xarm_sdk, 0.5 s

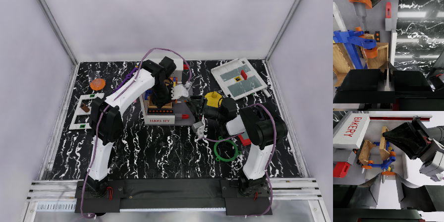R 359 -75 149, 29 96 -3, -1 3 100, 40. L 341 49 141, -1 -26 -96, -100 0 1, 3. Camera -183 11 959, 52 1 -86, 0 -100 -1
right.set_servo_cartesian([359.2, -75.2, 148.8, 91.7, 0.9, 163.0])
right.set_gripper_position(392)
left.set_servo_cartesian([340.9, 49.0, 140.7, 179.6, -15.2, -89.8])
left.set_gripper_position(26)

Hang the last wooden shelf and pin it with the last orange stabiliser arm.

right.set_servo_cartesian([359.7, -70.5, 147.9, 91.8, 1.1, 163.6])
right.set_gripper_position(0)
left.set_servo_cartesian([340.8, 49.0, 140.5, 179.5, -15.2, -89.8])
left.set_gripper_position(0)
